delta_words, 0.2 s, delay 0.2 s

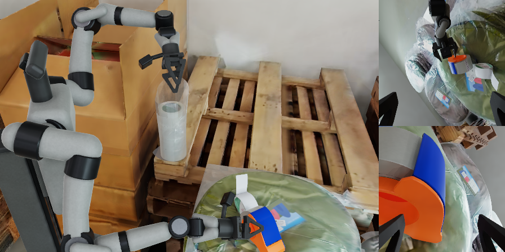R 200 922 754, 92 33 23, 40 -75 -53, 72. L -44 567 1043, 15 69 -70, -14 72 68, 89. Camera 1053, 0 57 82, 100 0 0

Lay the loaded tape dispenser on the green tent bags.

R left 25 up 33 near 16 cw 1 tipleft 1 open 1 L right 0 tipaway 0 open 1
